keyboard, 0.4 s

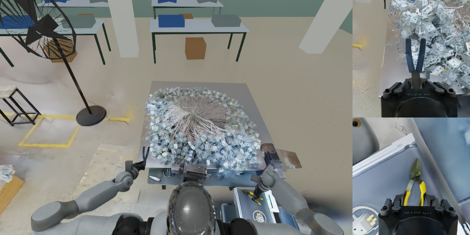R 586 1268 427, 0 100 -1, 52 1 85, 51. L -215 1121 618, 22 62 75, 98 -18 -13, 20. Camera 1280, 1 72 69, 100 -2 0

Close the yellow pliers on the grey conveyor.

R> a1 x35 L> d1 r1 x20
